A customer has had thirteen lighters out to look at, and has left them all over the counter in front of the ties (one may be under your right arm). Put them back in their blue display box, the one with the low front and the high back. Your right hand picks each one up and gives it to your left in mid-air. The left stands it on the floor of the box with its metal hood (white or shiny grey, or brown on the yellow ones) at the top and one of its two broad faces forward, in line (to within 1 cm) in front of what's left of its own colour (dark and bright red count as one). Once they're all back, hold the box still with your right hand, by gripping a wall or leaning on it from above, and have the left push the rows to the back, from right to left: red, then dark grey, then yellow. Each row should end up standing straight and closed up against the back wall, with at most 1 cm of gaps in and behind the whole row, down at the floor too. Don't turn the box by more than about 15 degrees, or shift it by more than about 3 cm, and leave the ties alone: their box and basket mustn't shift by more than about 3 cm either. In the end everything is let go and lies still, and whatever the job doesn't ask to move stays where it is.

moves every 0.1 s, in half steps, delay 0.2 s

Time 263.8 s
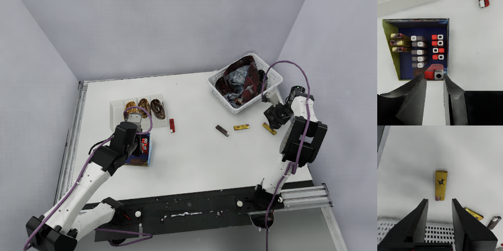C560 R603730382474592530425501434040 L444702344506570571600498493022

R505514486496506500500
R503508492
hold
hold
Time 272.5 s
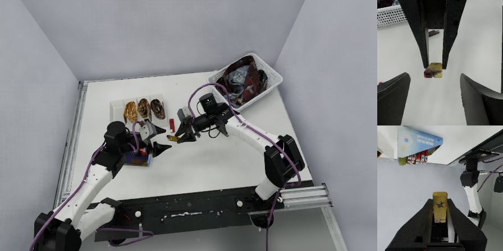C560 R486694346408525468533502406023 L477687343592517534535501406066

R498496502 L500492502
R500496502 L500494502
R500496502 L500492502
R500496502 L500492500
R500496502 L500494500
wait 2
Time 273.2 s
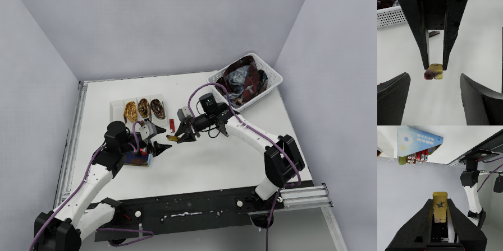C560 R486694346408525468533502406023 L477686343592516534535502406066

hold
hold
L500498500500500500460
L500498500500500500460
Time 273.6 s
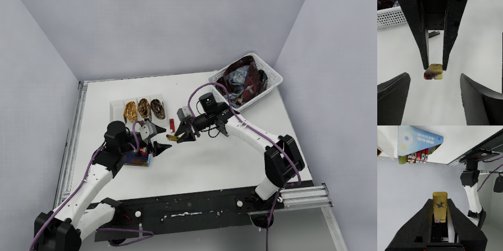C560 R486694346408525468533502406023 L477686343592516534535502406066

L500498500500500500460
L500500498500500500484
L500500498500500500489
L500502498500500500491
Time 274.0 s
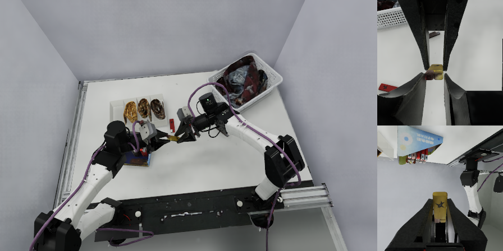C560 R486694346409525468533502406023 L477686343592516534535502406023

L500502500500500500491
L500502500500500500491
R500500502500502500519
R500500502500502500519
R500500502500502500516
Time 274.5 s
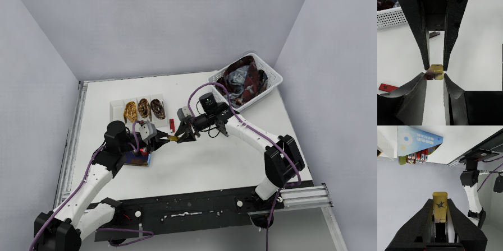C560 R486694346409525468533502406024 L477686343592516534535502406022

hold
hold
hold
hold
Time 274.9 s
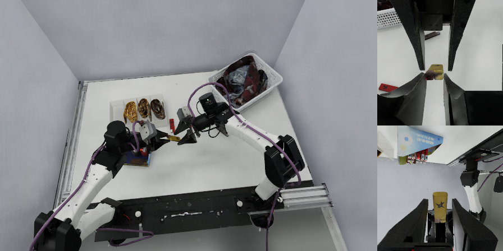C560 R486694346408525469533502406041 L477686343592516534535502406022

R512498505
R523496508
R541492511 L496502502498498500490
R555484515 L494502505498494502490
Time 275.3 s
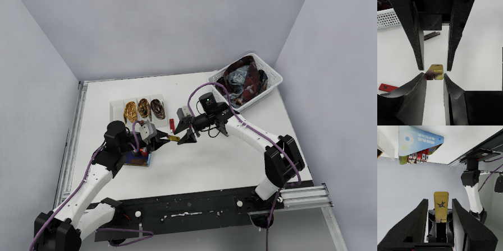C560 R486694346408525469533502405041 L477685343592516534535502406022

R549480510 L470508526487478507490
R534476499502494504500 L448514544477460510490
R522498504497502494500 L406522562462436517490
R519516516494510481500 L374528572452416522490
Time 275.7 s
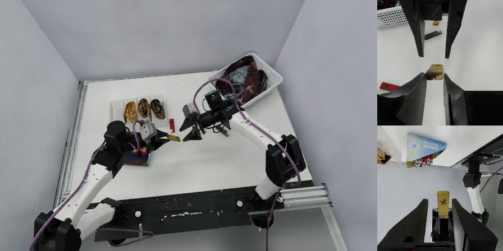C560 R492694350408527472530502405041 L476686345590519539540500408022

R530544549489530461500 L339540559444400527490
R542572576487548443500 L318550539437392533490
R568608598480568422500 L307558504433392535490
R589626606476580408500 L303558478435394535490
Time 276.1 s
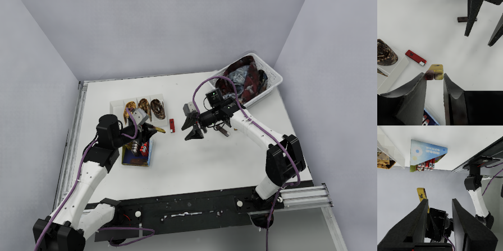C560 R494696354409537479522499402041 L457687355564537567574491434022

R617624608478590400500 L325566457439406533490
R639616608483596396500 L346574447445418530490
R659598594489596397491 L393572455458442523490
R668582584494594399491 L426566468471462516490
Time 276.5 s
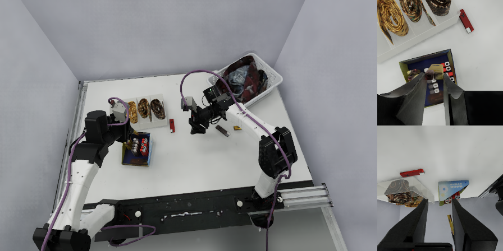C560 R505713370430571506481490402041 L433692353523561576597493477022

R661564566500586408494 L459550481481478508490
R652552555503576416500 L475544486486486505490
R625550537504558432500 L483536487488490503490
R600552526504544448500 L487530489490492501490
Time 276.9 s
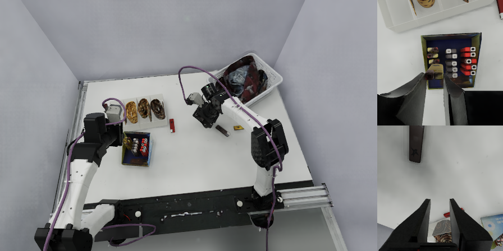C560 R523723381473593526443506418032 L426697351509569572599497490022

R569550514503528466500 L489526491492494501490
R548548506502518478500 L491524491492494501490
R534540501499510486500 L491522491492494501490
R526534498497508490500 L491522491492496501490
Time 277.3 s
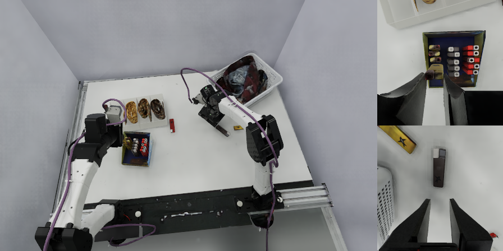C560 R532729385494595531433519429032 L425698351508569572600498491022

R522526498497506492500 L493520493494496501490
R522522496497504492500 L495514494494498500490
R523522494495504492500 L496508496
R523522494495504492500
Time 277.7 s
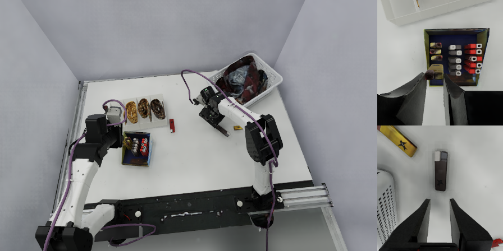C560 R533730385495595532432520430032 L424701350506571570600498493022

R521518494495504492500
R517514493497502494500
R508506495
R502500496
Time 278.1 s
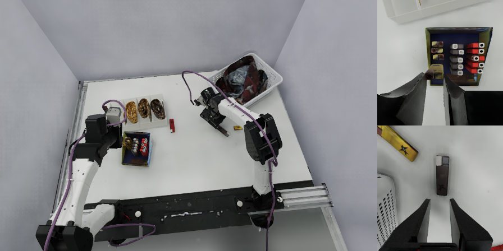C560 R535733385499595531431521431032 L424701350506571570600498494022

hold
R498496502
R498496502
R498496502
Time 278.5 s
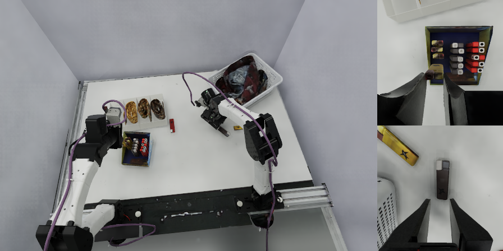C560 R536734384500595530431522431032 L424701349506572569600498494022

R498496502
R498496502
R498496500
R498496502
R498496502
R498496500
R498496500
R498496502
R498496500
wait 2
R498502502 L500512504
R498510502 L501528508
R498524502 L501558512
R498538502 L501586514
R498552502 L501598514
R500564498 L502592518508500501490
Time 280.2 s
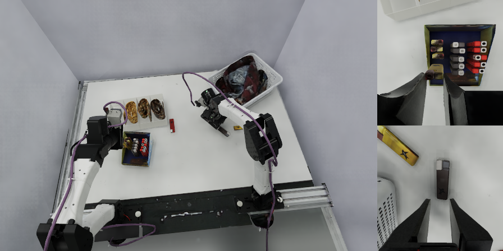C560 R535734385499595531431522431032 L424708349506574567600498494022

R500562498 L502564522512500501490
R500554498 L502542524514500501490
R498538500 L502518526514500501490
R498528500 L502510522512500501490
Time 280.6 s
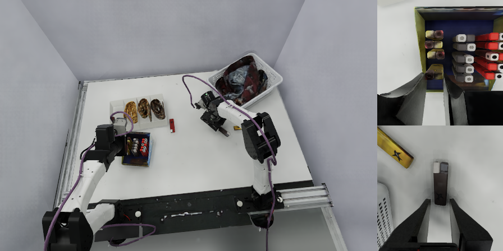C560 R535740385500595530431522431032 L424722349506575566600498494022

R500526498 L503506514510500501490
R500526496 L503506508506500500490
R502526494 L502506504
R503526492 L502504504
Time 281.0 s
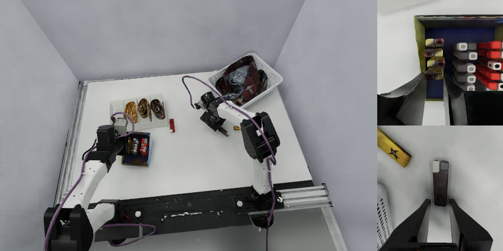C560 R535740386499595532431522431032 L424723351506573568600498494022

R503522492 L502506504
R500514494 L502506502
R500512496 L502506502
R500512496 L502504500
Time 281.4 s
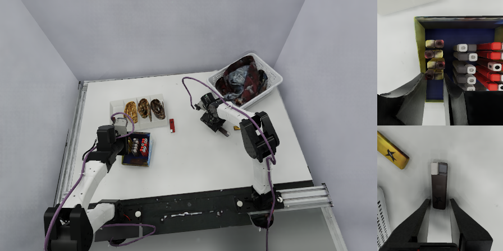C560 R535742385499595531431522431032 L424723351506572569600498494022

R500512496
R500512496
R500512496
R500512496
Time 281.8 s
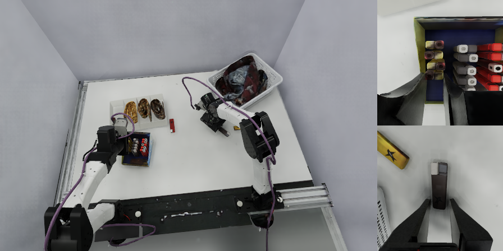C560 R535742385499595531431522431032 L424723351506571570600498494022

R500512496
R500512496
R500512496
R500512496498500500479 L498506498498500500514
R500512496498500500479 L498510498496500500508
R500510496498500500485 L500510498496500500506
R500510496498500500488 L500506500
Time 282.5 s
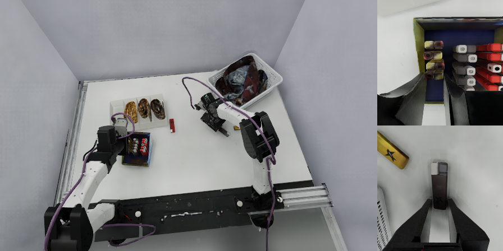C560 R535742385499595531431522431024 L424724351506572569600498494032

R500510496498500500488
R500510496498500500488
R500490496 L500482502508500501500
R500470498 L500466504514500499500
